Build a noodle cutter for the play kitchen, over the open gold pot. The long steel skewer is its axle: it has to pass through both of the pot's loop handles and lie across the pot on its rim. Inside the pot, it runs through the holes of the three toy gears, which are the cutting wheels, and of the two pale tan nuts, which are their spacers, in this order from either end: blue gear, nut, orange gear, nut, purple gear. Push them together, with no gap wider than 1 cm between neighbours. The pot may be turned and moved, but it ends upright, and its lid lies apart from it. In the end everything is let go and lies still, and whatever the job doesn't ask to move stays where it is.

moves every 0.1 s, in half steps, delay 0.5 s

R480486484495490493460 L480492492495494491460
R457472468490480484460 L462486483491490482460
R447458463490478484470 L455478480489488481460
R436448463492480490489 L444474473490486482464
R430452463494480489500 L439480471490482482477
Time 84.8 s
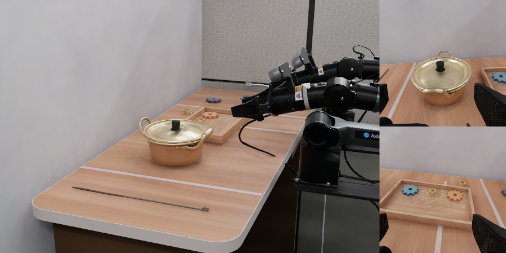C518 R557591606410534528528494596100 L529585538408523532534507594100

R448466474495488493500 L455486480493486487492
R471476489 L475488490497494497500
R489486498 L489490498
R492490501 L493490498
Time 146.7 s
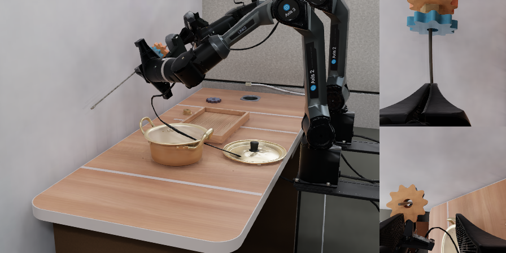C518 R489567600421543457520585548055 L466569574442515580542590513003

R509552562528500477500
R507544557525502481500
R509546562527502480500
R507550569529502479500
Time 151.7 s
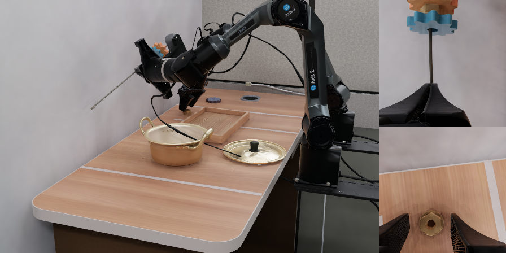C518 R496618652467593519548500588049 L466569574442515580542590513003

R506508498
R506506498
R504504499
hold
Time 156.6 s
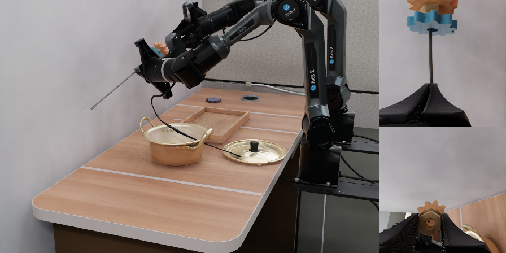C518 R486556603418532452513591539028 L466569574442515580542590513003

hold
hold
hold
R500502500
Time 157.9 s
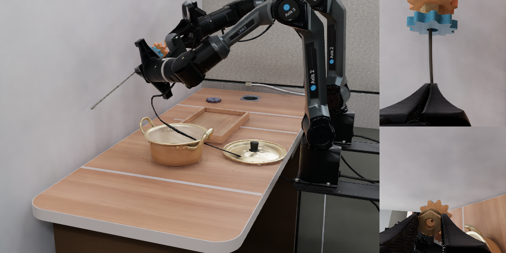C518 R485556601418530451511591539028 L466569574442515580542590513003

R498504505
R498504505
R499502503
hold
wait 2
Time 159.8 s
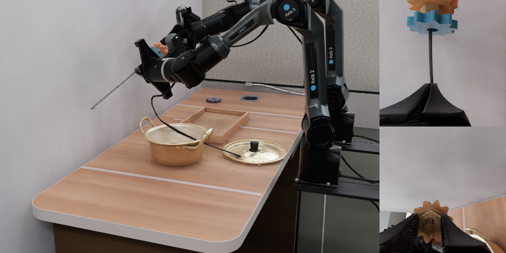C518 R481559596418531452511591539028 L466569574442516580542590513003

hold
hold
hold
R499500498500500500518
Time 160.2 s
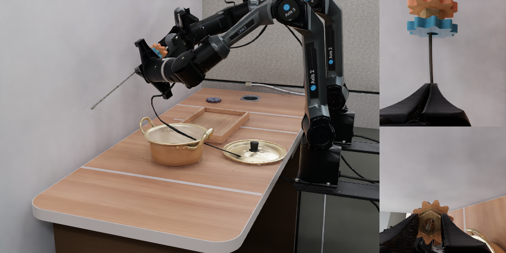C518 R480560595418531452511591539028 L466569574442516580542590513003

R500500500500500500518
R500500500500500500515
hold
hold
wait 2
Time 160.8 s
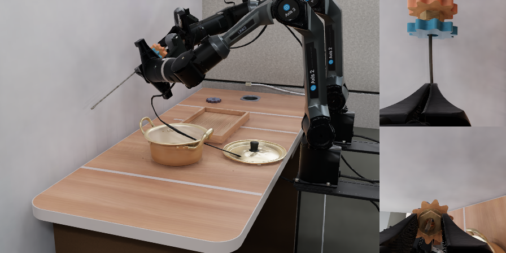C518 R480560595418531452512591539036 L466569574442516580542590513003

R530502507
R560504513503500497500
R559498511
R556500527509498497500
R554512540516496492500
R548518540516496490500
R542526547517498488500
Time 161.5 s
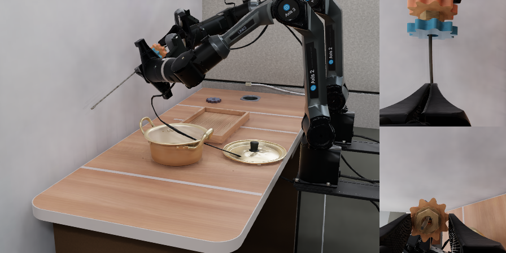C518 R481562595418532452513591539044 L466569574442516580542590513003

R536530555518498485500
R536534566522498484500
R525522546515498488500
R521528548514498486526
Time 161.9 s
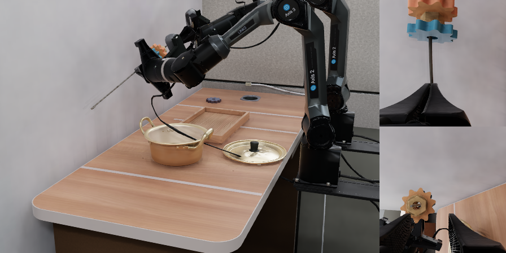C518 R489563601419537455516589543044 L466569574442516580542590513003

R524534555516498484526
R526542569519498483513
R522530552514500486500
R522530552514500486500
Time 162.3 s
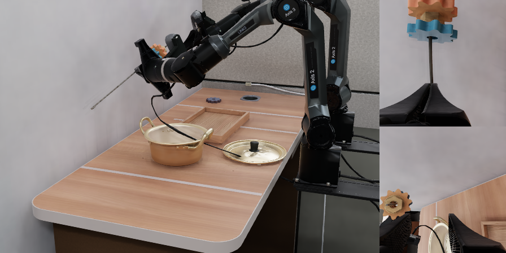C518 R494568610421547459522583552044 L466569574442516580542590513003

R524534557518498485500
R527540571521498482500
R521530554516498486500
R523530553516498486500
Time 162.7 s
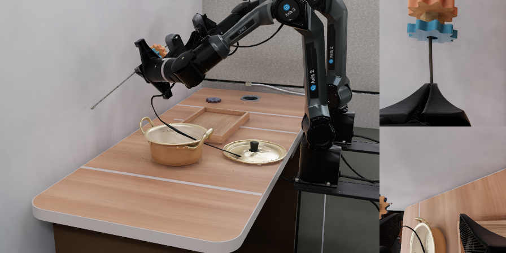C518 R497574620425556464528576559070 L466569574442516580542590513003

R525534559518498485500
R528540573521500482500
R523530553516500486500
R524530555516500486500
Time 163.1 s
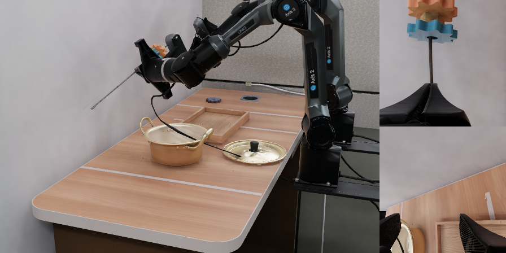C518 R500579629429564470534568566070 L466569574442516580542590513003

R524534564518500485500
R527540577521500482500
R522530558516500486500
R523528560519502487500
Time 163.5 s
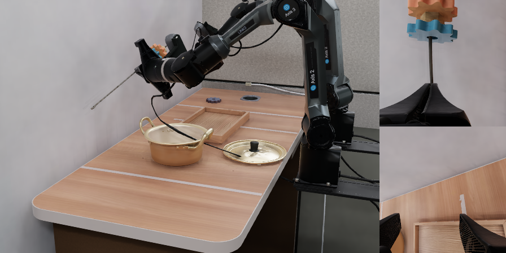C518 R503585638435572476538559572070 L466569574442516580542590513003

R524530568521502486500
R525536584524502485500
R521526567519502487500
R521528567521502486500
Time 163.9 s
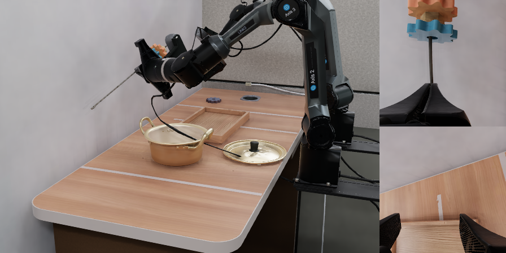C518 R507591647441578482542549576070 L466569574442516580542590513003

R523530572523502486500
R526536586524504485500
R521526567519504489500
R521524567519504487500
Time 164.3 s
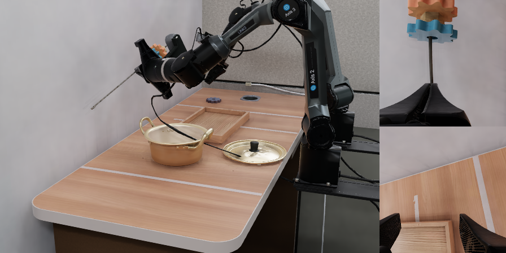C518 R510596656447584489545539580070 L466569574442516580542590513003

R523526572523502486500
R527530582524504485500
R524524568519504489500
R521520559518504490500
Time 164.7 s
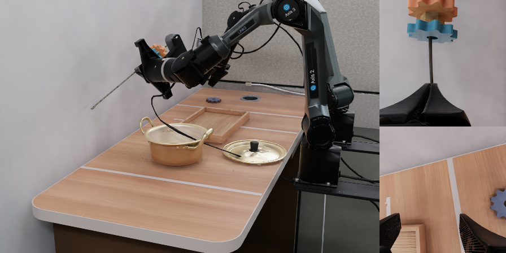C518 R513602666453588497547528584070 L466569574442516580542590513003

R516514552516504490500
R515512550514504493500
R515510548513506493500
R515506542511506494500
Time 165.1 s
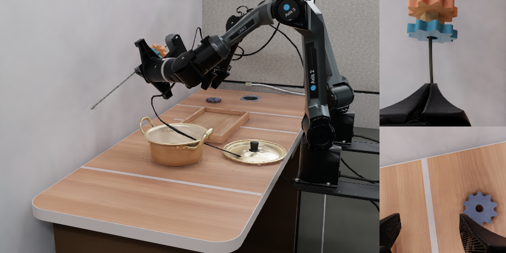C518 R516607675459591506548516586070 L466569574442516580542590513003

R511504537511504496500
R511502532509504497500
R509502533509504497500
R511502530509504497500
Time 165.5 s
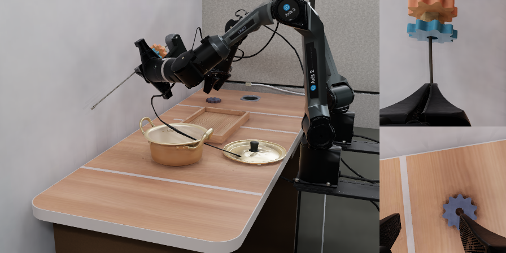C518 R518611681464593511549508587070 L466569574442516580542590513003

R511502530509504497500
R509498526508504497500
R507496521506504500500
R506494517504504501500
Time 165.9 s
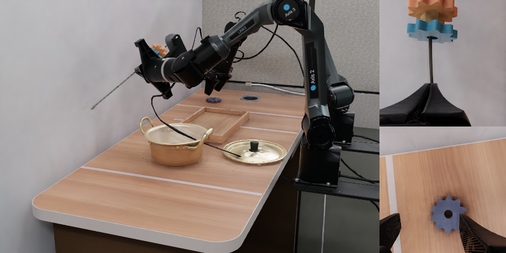C518 R519613684466593514549504587070 L466569574442516580542590513003

R505492515
R505492513
R505494513
R504494511
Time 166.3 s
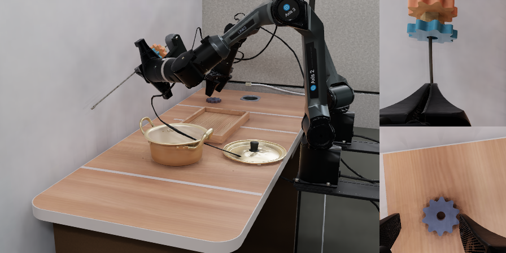C518 R519614687468593517549501587070 L466569574442516580542590513003

R503496508
R501498504
R501498502
hold
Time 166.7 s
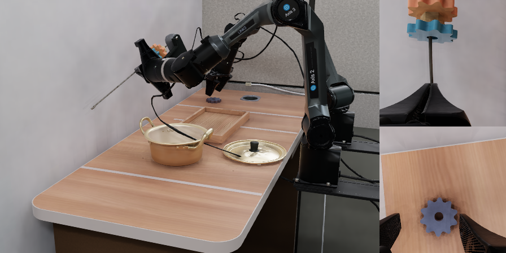C518 R520614688468593518550501587070 L466569574442516580542590513003

hold
hold
R499514503
R499524504500502500500
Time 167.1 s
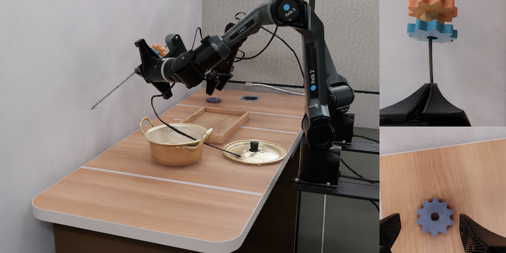C518 R520613689468593519551500586070 L466569574442516580542590513003

R500532506
R501536504
R502530499
R503526497
R502524495
R502526495
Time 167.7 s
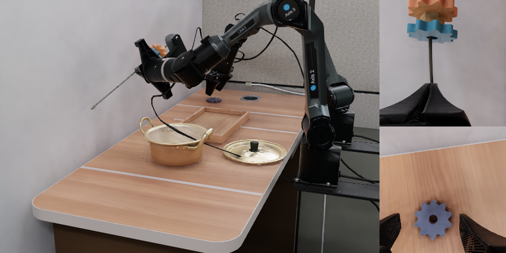C518 R520614690468592520551499586070 L466569574442516580542590513003

R502526495
R502522495
R500520494
R500516494
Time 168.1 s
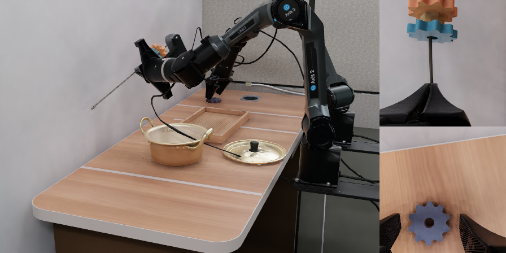C518 R520618691468592521552499586070 L466569574442516580542590513003

R500512494
R499510492
R499510492
R499510492
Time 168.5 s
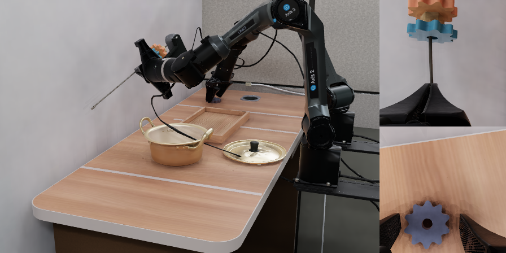C518 R520620691468593521552499585070 L466569574442516580542590513003

R499510492
R500508494
R501504496
hold
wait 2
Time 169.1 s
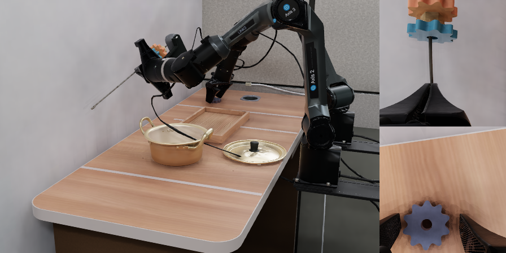C518 R520621691468593521552499585070 L466569574442516580542590513003

hold
R500500500500502500460
R500500500500502500460
R500500500500502500460
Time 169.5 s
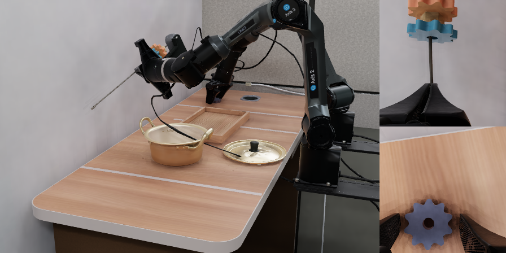C518 R520622690468593520552500586070 L466569574442516580542590513003

R500500500500500500460
R500500500500500500460
R500500500500500500460
R495466485497500503490
R490432472492500507490
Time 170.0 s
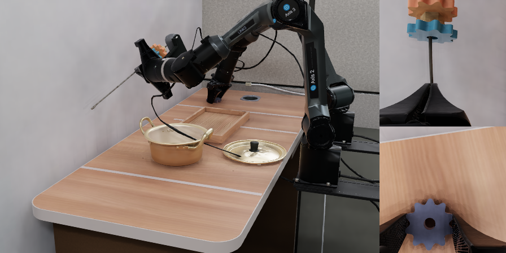C518 R520622690468593520552500586052 L466569574442516580542590513003

R479408441483498512490
R470396420475498519490
R459398400471496525490
R454402387466496529490
R456408380463494528490
